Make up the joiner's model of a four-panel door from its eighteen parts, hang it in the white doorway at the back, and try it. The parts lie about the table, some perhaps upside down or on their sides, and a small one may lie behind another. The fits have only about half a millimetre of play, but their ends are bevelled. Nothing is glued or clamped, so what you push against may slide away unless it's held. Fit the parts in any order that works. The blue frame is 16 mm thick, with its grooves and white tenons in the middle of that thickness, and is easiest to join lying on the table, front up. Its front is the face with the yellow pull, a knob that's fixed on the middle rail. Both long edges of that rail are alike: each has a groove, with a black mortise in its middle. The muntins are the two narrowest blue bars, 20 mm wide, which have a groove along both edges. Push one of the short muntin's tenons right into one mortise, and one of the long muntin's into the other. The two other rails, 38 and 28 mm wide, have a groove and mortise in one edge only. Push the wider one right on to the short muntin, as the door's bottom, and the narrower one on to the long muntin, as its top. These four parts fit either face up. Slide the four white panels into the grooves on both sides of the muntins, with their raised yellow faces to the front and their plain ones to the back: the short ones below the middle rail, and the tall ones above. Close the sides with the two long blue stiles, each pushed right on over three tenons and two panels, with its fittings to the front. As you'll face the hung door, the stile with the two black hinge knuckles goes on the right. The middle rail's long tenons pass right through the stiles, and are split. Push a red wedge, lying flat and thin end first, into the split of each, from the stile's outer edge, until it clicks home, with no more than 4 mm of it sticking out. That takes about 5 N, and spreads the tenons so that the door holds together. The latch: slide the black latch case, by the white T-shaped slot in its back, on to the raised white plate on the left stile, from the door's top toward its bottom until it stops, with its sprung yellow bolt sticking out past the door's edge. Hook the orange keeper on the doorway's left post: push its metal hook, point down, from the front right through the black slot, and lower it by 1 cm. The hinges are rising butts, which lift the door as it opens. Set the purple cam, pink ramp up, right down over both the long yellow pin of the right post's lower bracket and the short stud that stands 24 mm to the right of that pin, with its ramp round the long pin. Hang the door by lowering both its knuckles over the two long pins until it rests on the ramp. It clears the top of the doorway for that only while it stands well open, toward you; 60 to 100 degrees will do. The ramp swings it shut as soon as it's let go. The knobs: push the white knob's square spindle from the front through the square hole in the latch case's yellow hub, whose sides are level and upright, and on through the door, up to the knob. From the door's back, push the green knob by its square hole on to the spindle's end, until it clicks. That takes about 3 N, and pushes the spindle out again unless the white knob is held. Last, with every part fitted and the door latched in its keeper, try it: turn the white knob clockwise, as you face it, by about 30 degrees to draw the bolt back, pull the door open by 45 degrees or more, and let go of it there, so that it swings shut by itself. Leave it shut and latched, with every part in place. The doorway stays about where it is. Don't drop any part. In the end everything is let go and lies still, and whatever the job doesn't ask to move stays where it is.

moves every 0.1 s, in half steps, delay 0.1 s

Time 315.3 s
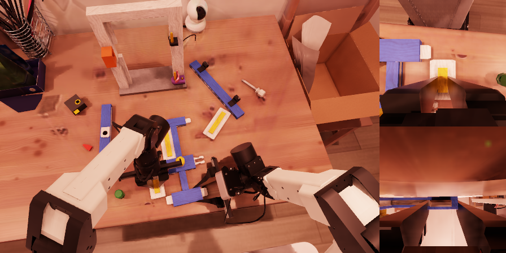C566 R505687276416550480523498403038 L476684281508594467403500477015

R508518503502504490490 L512504505
R508518503500504491490 L518502504
R510518502500504491490 L517504502
R508518503500504491490 L512504501
R508518503502504490490 L505502502
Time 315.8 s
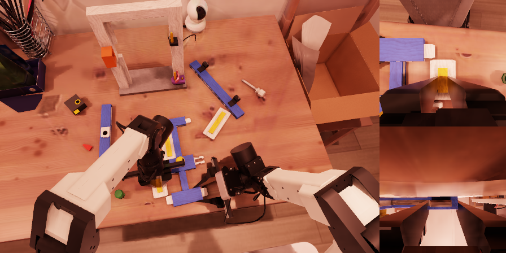C566 R505687276416550480523498403038 L478684282508595469403500478015

R508518503502504490490 L503502501
R510518502502504490490
R508518503502504490490 L502504499
R508518503502504490490
R508518503502504490490
R508518503502504490490
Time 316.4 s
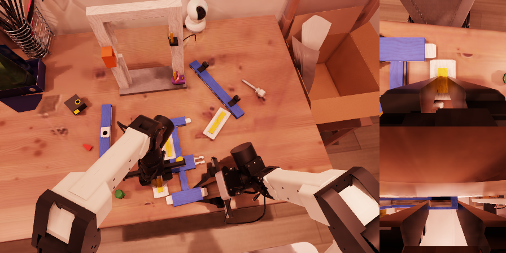C566 R505687276416550480523498403038 L478685282507595469403500477015

R509518504502504490490
R508518503502504490490
R508518503502504490490 L503500501
R510518502500504491490 L504498500
R510518502502504490490 L506498499
R508518503502504490490 L506498499
R508518503502504490490 L506500499
R508518503502504490490 L506500499
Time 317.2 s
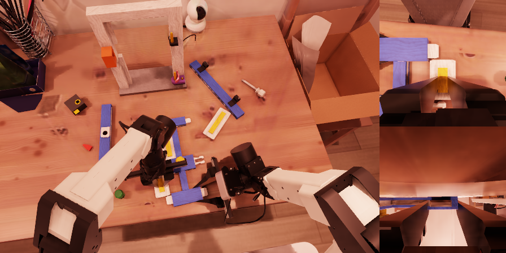C566 R505687276416550480523498403038 L479684282507595469403500477015

R508518503500504491490 L507500501
R508518503500504491490 L506498499
R508518503502504490490 L506500499
R508518503502504490490 L509500500
R508518503502504490490 L510500502
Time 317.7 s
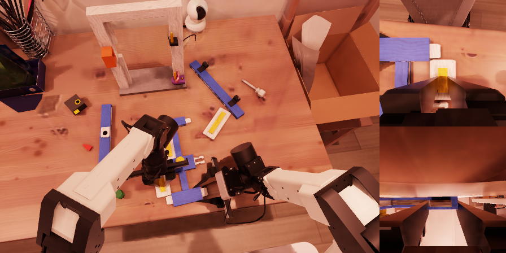C566 R505687276416550480522498403038 L480685282506595469403499478015

R510518502502504490490 L513500502
R508518503502504490490 L512500501
R508518503502504490490 L512500501
R510518502502504490490 L512500501
R510518502502504490490 L512500501
R508518503502504490490 L512500501
R508518503502504490490 L512500501
R508518503502504490490 L512500501
R510518502502504490490 L512500501
R508518503502504490490 L507500501
R508518503502504490490 L502500499500498496490
R509518504502504490490 L499500498
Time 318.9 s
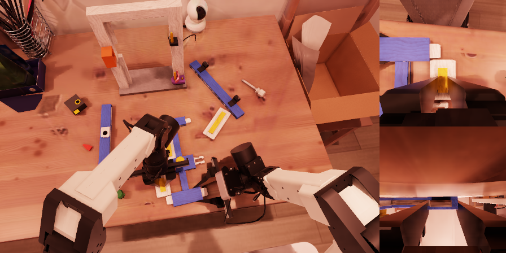C566 R505687276416550480522498403038 L480684282505595469403498478015

R508518503502504490490 L496500497
R508518503502504490490 L494500497
R508518503502504490490 L490500498
R508518503502504490490 L493500499
R508518503502504490490 L493500499
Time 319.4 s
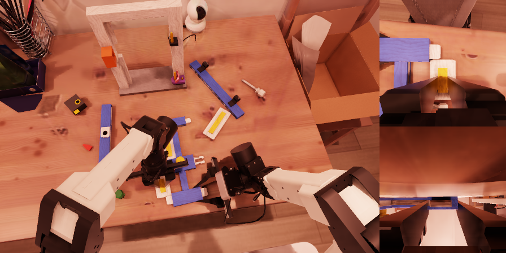C566 R505687276416550480522498403038 L480685282508595469403500476015

R508518503502504490490 L496500500
R508518503502504490490 L498498501
R508518503502504490490 L501498502
R508518503502504490490 L502498504
R510518502502504490490 L504498503
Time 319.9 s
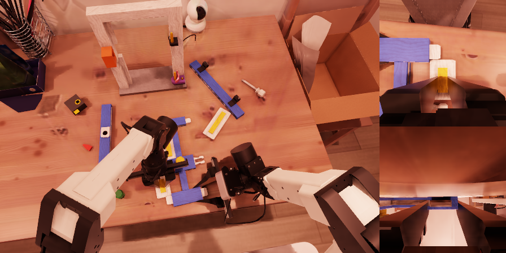C566 R505687276416550480522498403038 L480685282507595469403500477015

R508518503502504490490 L505498502
R508518503502504490490 L508498503
R510518502502504490490 L511498503
R508518503502504490490 L509498504
R508518503502504490490 L509498504
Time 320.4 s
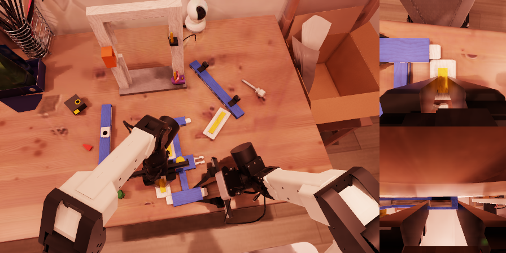C566 R505687276415549480522498403038 L480685282505595468403498477015

R508518503502504490490 L511498503
R508518503502504490490 L511500503
R508518503502504490490 L509500504
R510518502502504490490 L508500503
R508518503502504490490 L508498503
R508518503502504490490 L509500504
R508518503502504490490 L505500502
R508518503502504490490 L501500502
R508518503502504490490 L498500501
R508518503502504490490 L494500501
R508518503502504490490 L491500500
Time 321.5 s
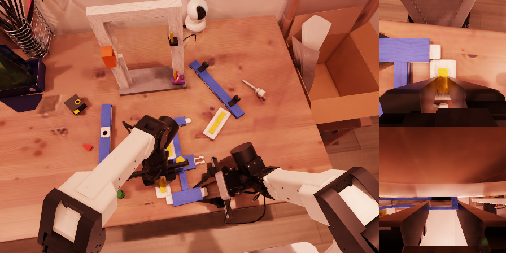C566 R505687276415549480522498403038 L480685282507595468403499477015

R510518502502504490490 L488500499
R510518502502504490490 L490494498
R508518503502504490490 L493490499
R508518503502504490490 L493492499
R508518503502504490490 L496492500
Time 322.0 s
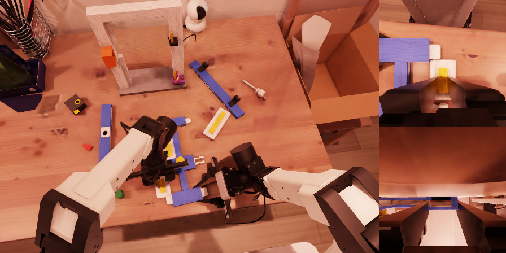C566 R505687276415549480522499403038 L480685282508595469403501477015

R508518503502504490490 L498494501
R508518503502504490490 L500494500
R510518502502504490490 L503496501
R508518503502504490490 L505496502
R508518503502504490490 L507496501
